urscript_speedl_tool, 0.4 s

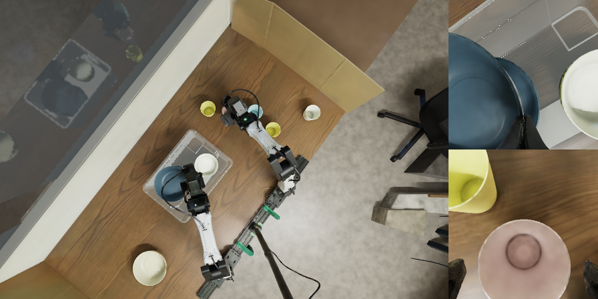R 28 1342 295, -34 87 36, 73 0 69, 93. L -169 1262 -37, -36 84 41, 91 22 35, 3. Camera 1443, 0 100 7, 100 0 0

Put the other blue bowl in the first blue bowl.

speedl(in_tool([-0.010, -0.001, 0.018, 0.00, 0.00, 0.00]), a=5) # right
rq_move(0) # right
speedl(in_tool([-0.039, 0.019, 0.069, 0.00, 0.00, 0.00]), a=5) # left
rq_move(255) # left
